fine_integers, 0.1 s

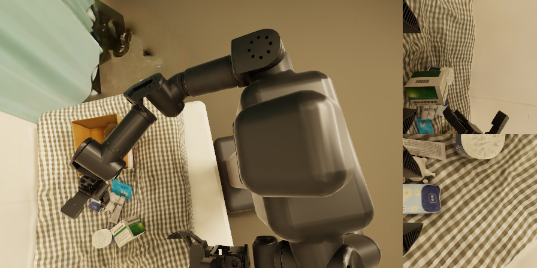R 629 23 68, 40 35 -85, 79 -59 13, 61. L 366 229 177, 96 -15 -24, -15 -99 1, 94. Camera 208 31 953, -4 -22 -97, -99 17 0
62906,2308,6844,-25674,-13464,-8169,6129,36645,22900,17720,23964,-1797,18657,9440

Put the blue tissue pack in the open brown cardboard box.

63129,2203,5627,-25738,-13466,-8118,6240,36645,22900,17719,23964,-1797,18657,9440
